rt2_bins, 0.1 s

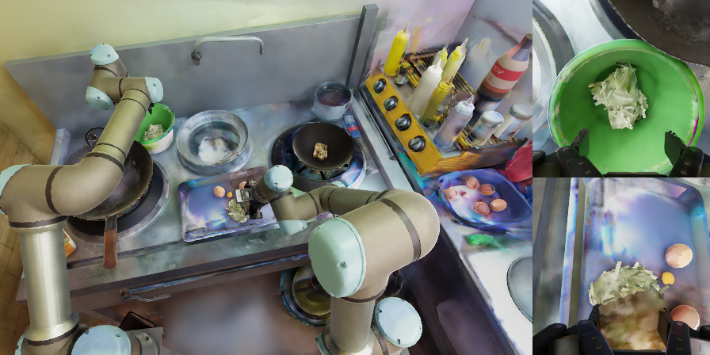R 454 -3 75, 27 36 -89, 94 12 33, 58. L 857 397 198, 21 0 -98, 1 100 0, 78. Camera -121 -46 1085, 56 -3 -83, -9 -100 -2

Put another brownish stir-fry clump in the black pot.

0 128 128 131 128 128 128 88 126 126 128 128 128 128 0
